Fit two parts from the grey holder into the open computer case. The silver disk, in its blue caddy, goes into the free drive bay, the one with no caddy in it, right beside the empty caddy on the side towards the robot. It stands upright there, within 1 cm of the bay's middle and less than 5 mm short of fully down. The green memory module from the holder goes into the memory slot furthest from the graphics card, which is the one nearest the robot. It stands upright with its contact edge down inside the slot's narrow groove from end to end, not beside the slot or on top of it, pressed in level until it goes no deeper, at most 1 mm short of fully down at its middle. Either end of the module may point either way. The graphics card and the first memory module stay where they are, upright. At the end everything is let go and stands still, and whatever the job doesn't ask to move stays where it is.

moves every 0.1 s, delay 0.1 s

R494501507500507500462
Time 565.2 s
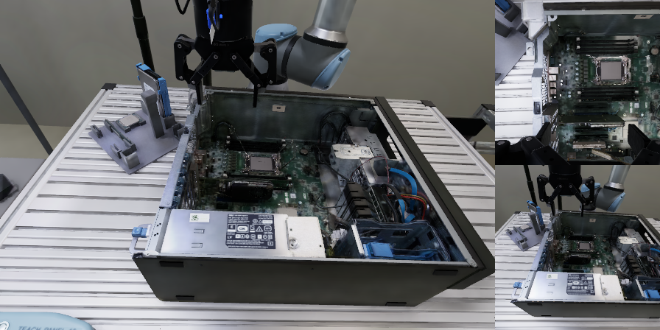C545 R496560345503600505600497497087

R489501514500514501462
R477502528500527502463
R470503536500535502478
R463504543500542502493
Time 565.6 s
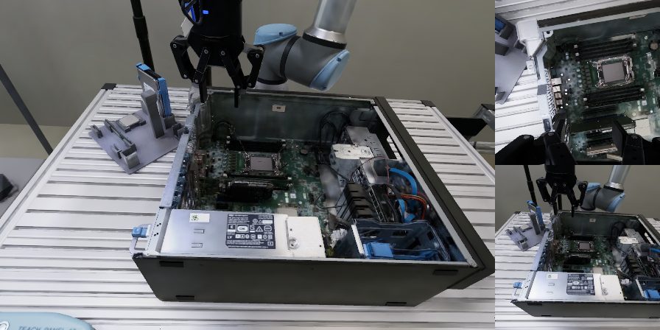C545 R489561353503600504595499469050

R463504544500544503500
R463503544500544503500
R463503544500544503500
R462503544500543502500
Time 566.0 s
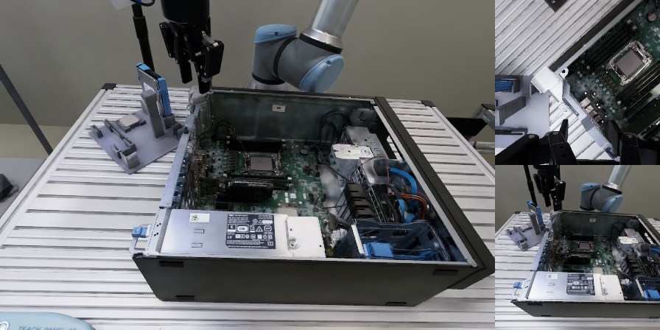C545 R475563369502600503564501423050

R462504545500544503500
R462505545500544503500
R463506545500544503500
R463508545500544502500
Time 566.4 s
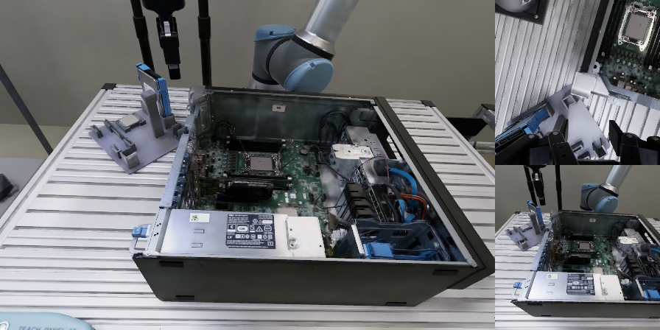C545 R461565385500600503513503401050

R463509545501544502500
R464512543501544503500
R465514542501542503500
R471514536500536502500
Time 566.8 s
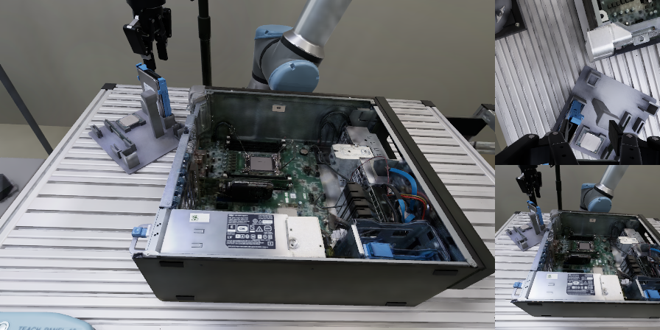C545 R448569401498600504459503409050

R475512530500530501500
R484509520500521501500
R488506513500514501500
R495503506500506501500
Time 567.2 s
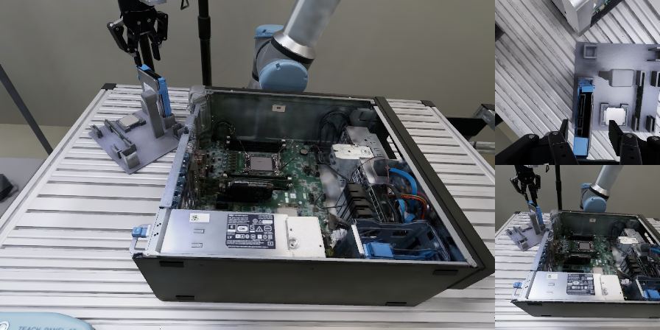C545 R441573409498600504433502425050

R497501503
hold
hold
hold
